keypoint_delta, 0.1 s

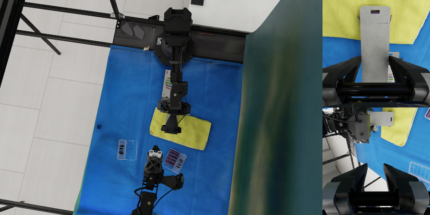R -25 1072 19, 11 66 74, -10 75 -65, 30. L 57 1237 229, 1 99 13, -99 -1 14, 54. Camera 1302, 0 98 18, 100 0 0

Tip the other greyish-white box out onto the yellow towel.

R497496502503499498504493505 L498494502511499507491498510
